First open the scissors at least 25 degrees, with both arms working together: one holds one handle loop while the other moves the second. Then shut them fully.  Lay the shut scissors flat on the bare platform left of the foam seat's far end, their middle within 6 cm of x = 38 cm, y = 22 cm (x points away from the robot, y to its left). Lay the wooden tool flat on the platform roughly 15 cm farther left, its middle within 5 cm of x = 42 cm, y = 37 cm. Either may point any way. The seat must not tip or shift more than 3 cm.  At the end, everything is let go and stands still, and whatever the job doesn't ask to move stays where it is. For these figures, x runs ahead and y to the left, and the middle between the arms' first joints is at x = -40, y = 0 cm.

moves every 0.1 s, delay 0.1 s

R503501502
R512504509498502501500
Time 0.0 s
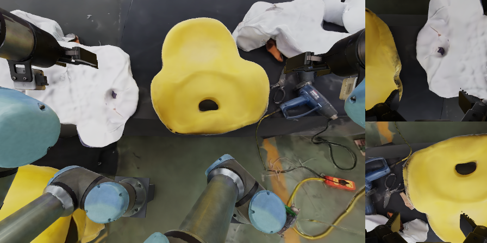C569 R583589324499589545400497505088 L427588331501588547400499504088

R526509519495505503500
R539516531492509505500
R549525540490511505500
R556537548489512505500
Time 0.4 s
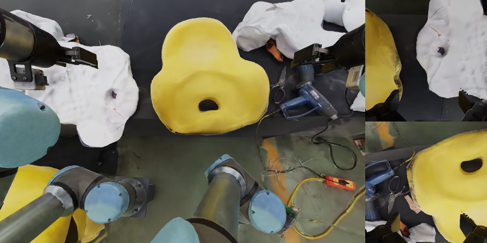C569 R593593332499592539401493512088 L427588331501588547400499504088

R561549554488513505500
R562561558487514505500
R559573559486515504500
R554582558486514503500
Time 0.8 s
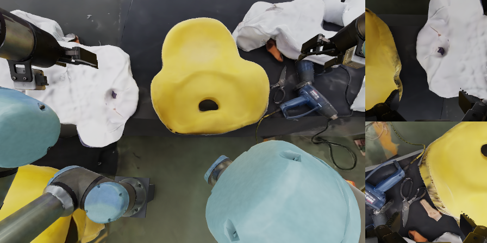C569 R614612351498597524405491530088 L427588331501588547400499504088

R547589554487514502500
R540590548488512501500
R531587539489511500500
R523576531490509499500
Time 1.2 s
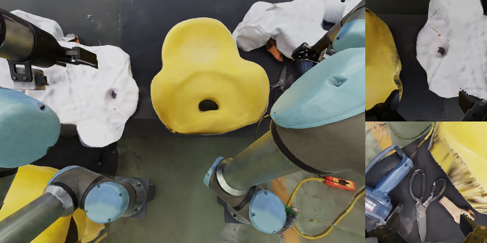C569 R631644370499600508412495547088 L427588331501588547400499504088

R515560522493507499500
R509538514496504499500
R504517506
R501504503
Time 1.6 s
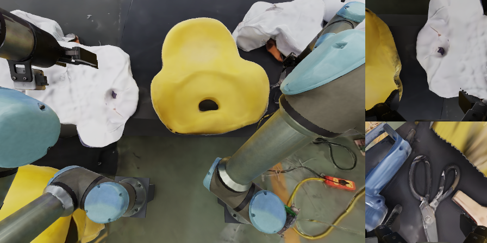C569 R636664377500600500416500554088 L427588331501588547400499504088

hold
hold
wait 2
R498503497500500500460
R496507494500500500460
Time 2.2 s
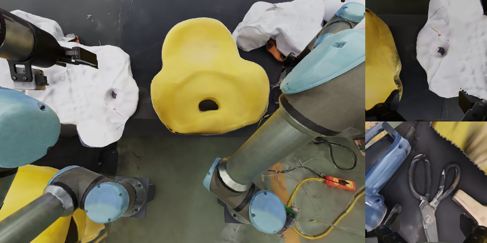C569 R637664378500600500416500554088 L427588331501588547400499504088

R493510490500500500460
R494510490500500500460
R494510490500500500464
R494510490500500500473
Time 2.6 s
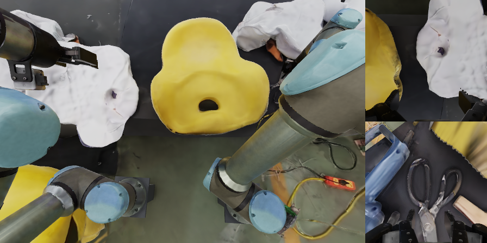C569 R634668375500600500416500554042 L427588331501588547400499504088

R495509490500501500484
R495508490
R497505493
R497505494
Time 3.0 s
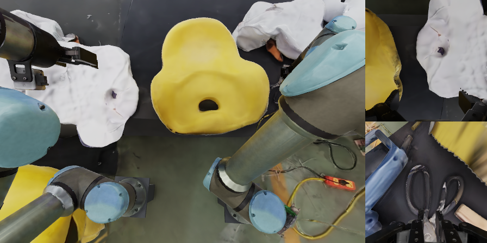C569 R632671372500600500416500554020 L427588331501588547400499504088

R497505494
R497506493
R497506493
R498506494
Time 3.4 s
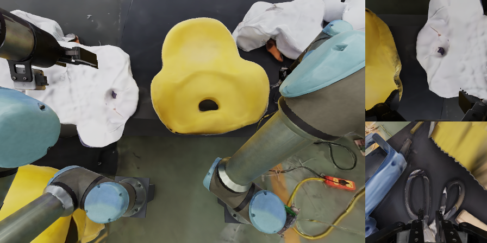C569 R631673370500600500416500554020 L427588331501588547400499504088

R498505495
R498504496
R499504496
R499504497
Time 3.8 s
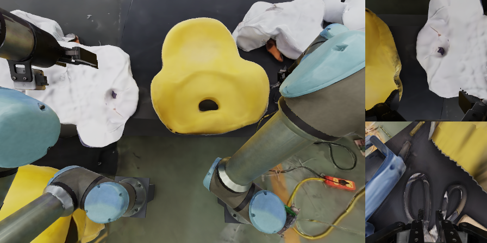C569 R630675368500600500416500554020 L427588331501588547400499504088

R500504497
R499504498
R499505497
R499504498
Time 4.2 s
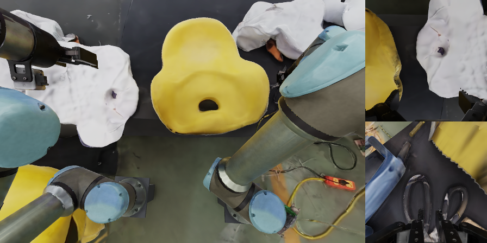C569 R630677368500600500416500554020 L427588331501588547400499504088

R500503498
R500503499
R500504499
R500504498
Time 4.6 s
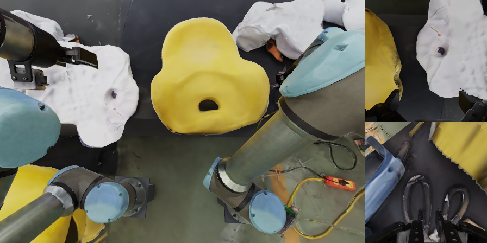C569 R630678367500600500416500554020 L427588331501588547400499504088

R500504498
R500503498
R500503499
R500504499
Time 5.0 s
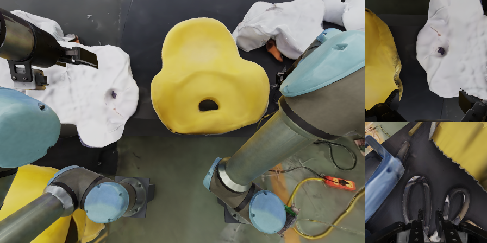C569 R629679367500600500416500554020 L427588331501588547400499504088

R500504499
R500504499
R500503498
R500504498
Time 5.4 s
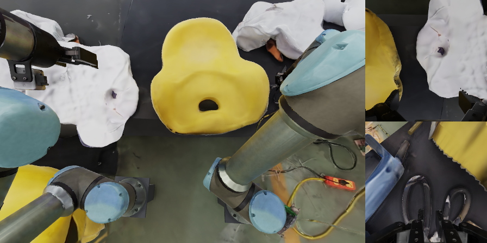C569 R629680367500600500416500554020 L427588331501588547400499504088

R500503499
hold
hold
hold
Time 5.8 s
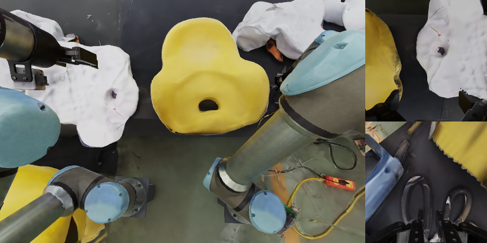C569 R629681367500600500416500554020 L427588331501588547400499504088

hold
R501503499
R501506499
R500509499
R499510500
R500510500
R500510500
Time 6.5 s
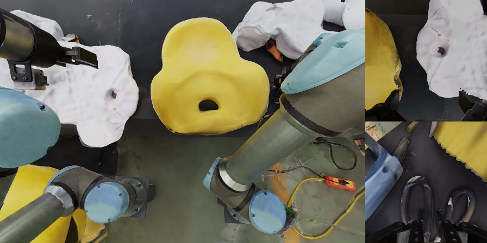C569 R630683367500600500416500555020 L427588331501588547400499504088

R499508499
R499507499
R499505499
R499504499
